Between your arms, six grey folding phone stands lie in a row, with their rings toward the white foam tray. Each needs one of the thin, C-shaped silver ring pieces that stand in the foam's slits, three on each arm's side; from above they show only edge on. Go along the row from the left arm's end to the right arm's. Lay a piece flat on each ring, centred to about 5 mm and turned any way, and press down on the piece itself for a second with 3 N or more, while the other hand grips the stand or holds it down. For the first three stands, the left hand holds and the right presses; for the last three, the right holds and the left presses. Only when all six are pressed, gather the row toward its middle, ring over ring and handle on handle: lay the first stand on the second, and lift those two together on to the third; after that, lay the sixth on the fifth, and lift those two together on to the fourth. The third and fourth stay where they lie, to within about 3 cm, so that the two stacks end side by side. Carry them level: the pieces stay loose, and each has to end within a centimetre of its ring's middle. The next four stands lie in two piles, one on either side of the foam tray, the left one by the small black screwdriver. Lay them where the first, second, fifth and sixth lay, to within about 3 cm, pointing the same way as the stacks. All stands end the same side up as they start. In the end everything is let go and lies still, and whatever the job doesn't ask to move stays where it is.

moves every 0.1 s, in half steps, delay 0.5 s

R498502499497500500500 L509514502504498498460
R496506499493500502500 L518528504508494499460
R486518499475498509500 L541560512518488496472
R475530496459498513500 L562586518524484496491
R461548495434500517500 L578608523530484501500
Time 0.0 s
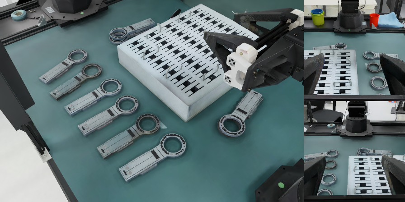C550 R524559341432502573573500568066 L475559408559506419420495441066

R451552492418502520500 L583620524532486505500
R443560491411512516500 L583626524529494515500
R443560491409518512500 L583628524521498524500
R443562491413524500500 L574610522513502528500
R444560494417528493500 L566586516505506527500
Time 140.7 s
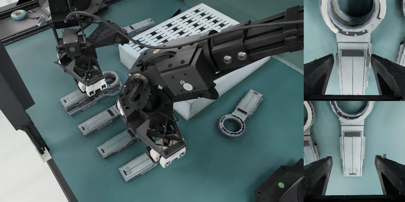C550 R498618317498600508555507417050 L456623361502600501564500423043

R503544502 L530482575500584500500
R507550501500504497500 L536492594502598501500
R510546500 L536496600502606501500
R510536500 L533498600503606500500
R511528499 L532502599503606500500
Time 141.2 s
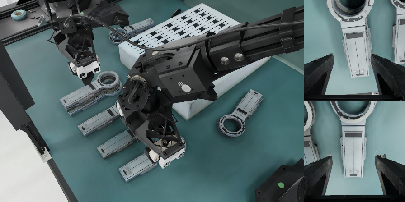C550 R497619318498600508555508417050 L457610364502600500547499412043

R511520499 L532506599503608500500
R511512499 L532508599503608502500
R511508499 L532510599503606502500
R511508499 L530512597503606502500
R510506497 L530514597502606501500
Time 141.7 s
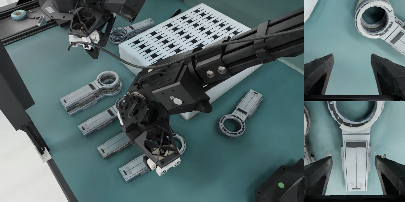C550 R496627318498600508554508416050 L466606384502600497466498406043

R511506499 L527516598502606501500
R508504499 L529520599503606502500
R504502501 L527522598503606502500
L526526597505606504500
L524530590503598502500
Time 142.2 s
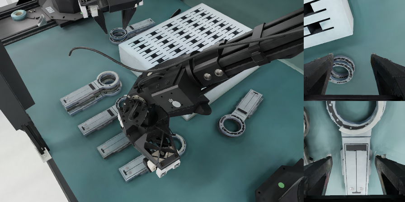C550 R497629318498600508554508416050 L477605404500600497405499469043

L520536584503588505500
L511538564503564505500
L504538547503544505500
L496534525502522507500
L490528513502506507500
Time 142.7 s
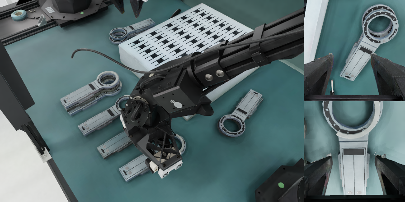C550 R498629318499600508553507416050 L486607422500600499417501556043

L487526507502500507500
L485524506501500508500
L485524506503500510500
L488522506504498508500
L488522506504498508500
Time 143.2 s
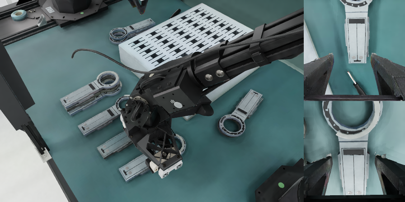C550 R498629318499600508553507416050 L490610432501600499447501585043

L488516506502498507500
L493510502
L499506502
hold
hold
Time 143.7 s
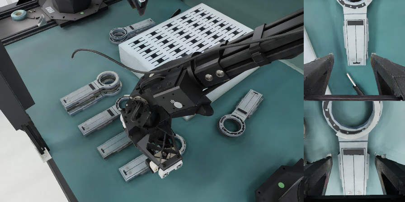C550 R498629318499600508553507416050 L490611432500600500448500585043

hold
hold
R501500498499500502460
R501500498499500502460
R500498500500500500464
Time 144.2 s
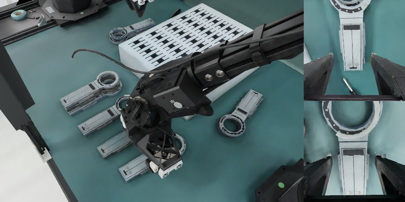C550 R498629318499600508553507416050 L489613432498600500447498585043

R500498503500500500470
R502498501500498500470
R499498502502498501470
R499496502
R499494502
R499486502
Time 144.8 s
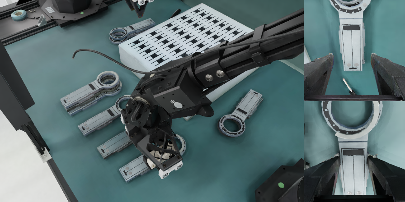C550 R498630318499600507553507415031 L489613432498600500447498585043

R496478502
R490468510
R480462520
R463464534
R451468543
R446480549500496503490
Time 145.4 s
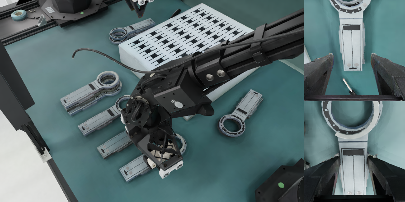C550 R498629318499600507553507416031 L489613432498600500447498585043

R448490550500492503490
R453498544500490503490
R456502537502492501490
R469506524
R476506514
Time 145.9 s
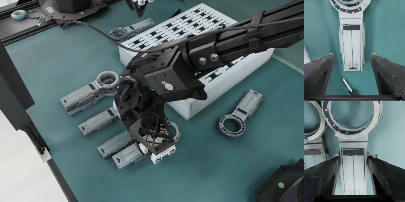C550 R494623323499600507554507416031 L489613432498600500447498585044

R485506509
R489504507
R488500506
R488496506
R489496504
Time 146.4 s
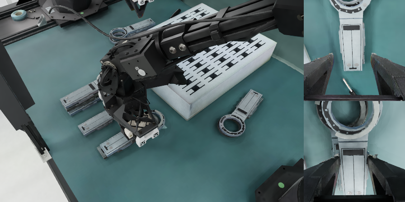C550 R487624330500600507558506419031 L489613432498600500447498585044

R489496504
R489496504
R489494504
R493496502
hold
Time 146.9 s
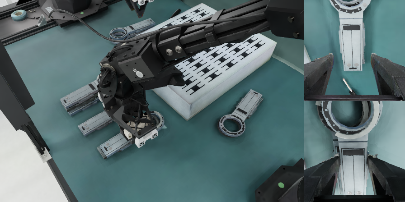C550 R486626331500600507558506419031 L489613432498600500447498585044

hold
hold
R500500500500498500520
R500500500500498500520
R500500500500500500517
hold
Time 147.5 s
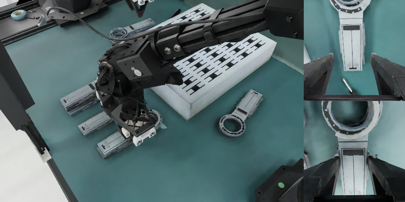C550 R485625331499600508558507419031 L489613432498600500447498585044

hold
hold
hold
R500504500
R501510498
R500518500
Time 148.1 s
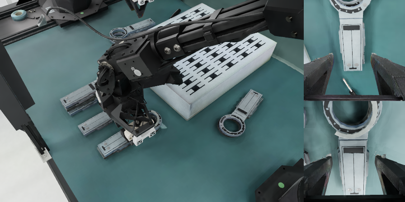C550 R485625331499600508559507419050 L489613432498600500447498585044

R500524500
R501522498
R505520497
R507514498
R509510495
R511508493
R511508493
R509506495
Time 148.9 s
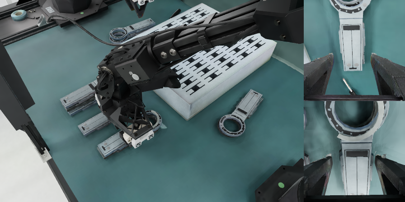C550 R484628332498600508559508419050 L489613432498600500447498585044

R509508495
R508506496
R505502497
hold
hold
hold
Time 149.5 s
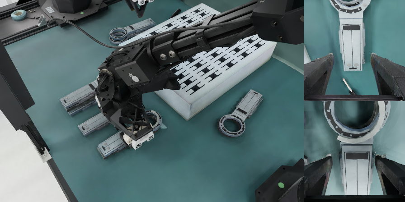C550 R484629332498600508559508419050 L489613432498600500447498585044

hold
R500500500500500500460
R500500500500500500460
R499500502500500500464
R500500500499500502470
R499500502499500502470
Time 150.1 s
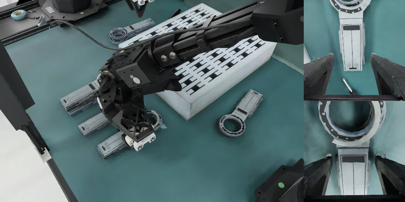C550 R485630331499600508559507419050 L489613432498600500447498585044

R498498499500500500470
hold
R499496502
R499486502
R499478502
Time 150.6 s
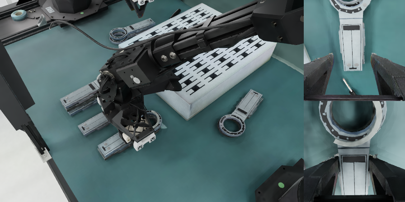C550 R485630331499600508559507419031 L489613432498600500447498585044

R489468511
R477456520
R459454539502500507490
R452458551503500505490
R449472559
R449482559503498502490
R452492551
R459496546
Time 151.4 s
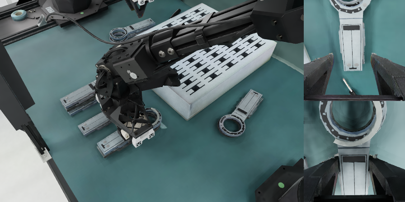C550 R484626332500600506559505419031 L489613432498600500447498585044

R468500534502498504490
R477500526
R484498518
R487498513
R488494509
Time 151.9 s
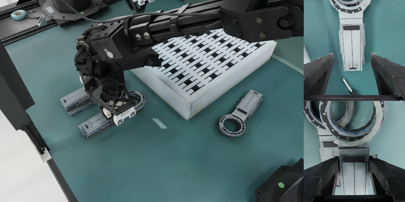C550 R475624342500600507560506420031 L489613432498600500447498585044

R490490510
R490490510
R490490510
R490490510
R490490510
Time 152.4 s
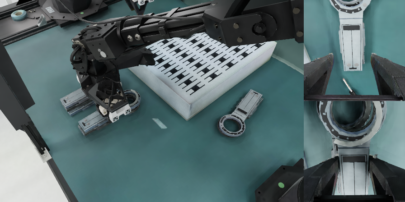C550 R473626345500600506560505420031 L489613432498600500447498585044

R492490507
R495494503
R498496503
R498496503
hold
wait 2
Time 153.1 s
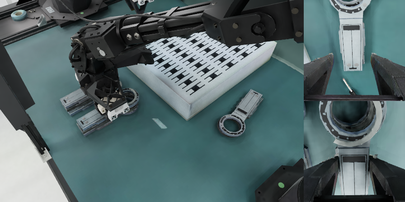C550 R472625346498600507560507420032 L489613432498600500447498585044

R500498500500500500514
R500498500500500500514
R501500498500500500512
hold
hold
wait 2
